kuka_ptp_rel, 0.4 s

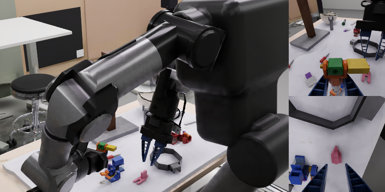R joints -66 -29 91 -105 -50 53 101, 213 91 63, 0 37 -93, -100 -1 0, 30. L joints -16 73 -66 -77 -170 61 -117, 270 238 130, 38 -89 -26, -92 -38 -3, 22. Camera -554 884 768, 65 -65 -40, -71 -70 0

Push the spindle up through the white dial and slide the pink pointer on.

L: PTP_REL {A1 -9.62, A2 -2.95, A3 -9.44, A4 9.12, A5 -2.50, A6 9.38, A7 -7.57}
L: GRIP(0.0)
